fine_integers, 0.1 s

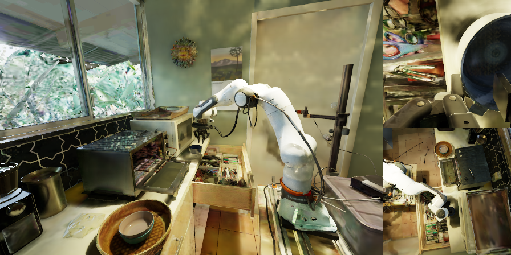R 589 -397 99, 11 -1 -99, 99 1 11, 31. Camera 202 768 495, 36 -91 -21, -93 -36 -4
58861,-39720,9851,21492,21685,1071,3129

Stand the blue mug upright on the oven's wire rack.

58454,-39545,9772,21587,21902,1223,3152
